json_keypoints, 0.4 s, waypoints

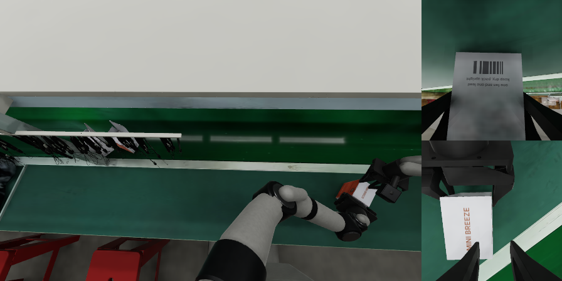R 302 -365 147, -19 16 -97, 62 78 0, 30. L 251 -366 49, 57 -47 -68, 64 77 0, 64. Camera 171 174 794, 41 6 -91, 4 -100 -4
{"right": {"points": [324.9, -383.9, 263.5, 286.0, -384.7, 147.2, 317.1, -345.6, 147.3]}, "left": {"points": [182.5, -309.8, 129.6, 277.2, -333.9, 48.5, 224.1, -398.4, 48.6]}}

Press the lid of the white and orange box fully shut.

{"right": {"points": [324.8, -383.9, 263.4, 285.9, -384.6, 147.3, 316.8, -345.9, 147.3]}, "left": {"points": [182.5, -309.8, 129.7, 284.3, -325.3, 48.5, 216.9, -407.1, 48.7]}}
